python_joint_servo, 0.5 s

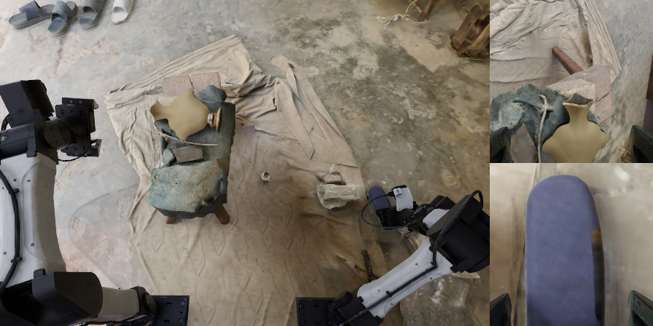R joints -50 140 68 -2 -26 -59, 324 -518 42, 49 10 -87, 22 -98 1, 80. L joints 19 93 97 -54 12 -72, 416 360 456, 65 1 -76, 76 -6 65, 82. Camera 56 -10 1031, 41 1 -91, 1 -100 0
right.servo_j([-0.865, 2.438, 1.178, -0.038, -0.450, -1.025])
right.gripper.move(0.080)
left.servo_j([0.334, 1.629, 1.686, -0.939, 0.203, -1.256])
left.gripper.move(0.082)

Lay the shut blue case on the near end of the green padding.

right.servo_j([-0.819, 2.561, 1.252, 0.028, -0.421, -0.982])
